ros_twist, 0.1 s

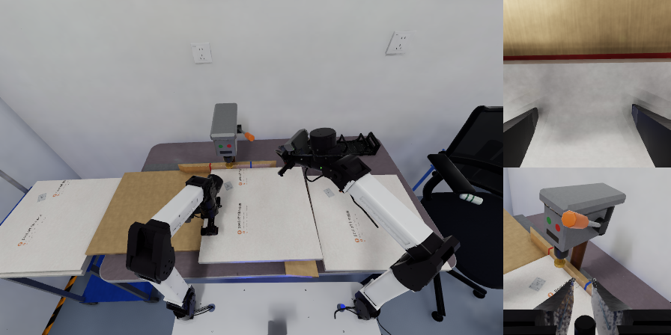R 393 -23 374, 68 64 -37, 72 -67 17, 15. L 277 225 92, -1 0 -100, 100 4 -1, 87. Camera -119 55 863, 67 2 -75, 0 -100 -3

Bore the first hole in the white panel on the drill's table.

right_twist: {linear: {x: 0.039, y: 0.063, z: 0.057}, angular: {x: 0.25, y: -0.15, z: -0.20}}
right_gripper: {position: 0.010}
left_twist: {linear: {x: -0.002, y: -0.003, z: 0.000}, angular: {x: 0.00, y: 0.00, z: 0.00}}
left_gripper: {position: 0.088}
